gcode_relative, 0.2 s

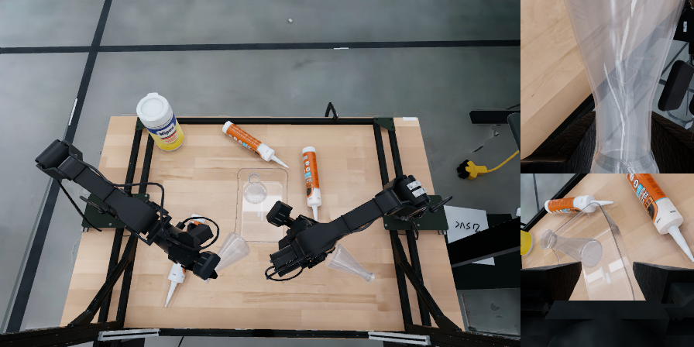R -45 -80 161, 68 21 -70, -29 -80 -52, 63. L -219 145 186, -44 -55 -71, -31 -65 70, 32. Camera -290 1 1029, 39 1 -92, 0 -100 -1

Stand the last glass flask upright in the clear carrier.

T1 G91 G1 X-17.0 Y-18.5 Z-2.4 A4.1 B3.9 C-5.6 S63.8
T2 G91 G1 X9.0 Y-10.1 Z12.5 A0.9 B5.9 C5.2 S0.0
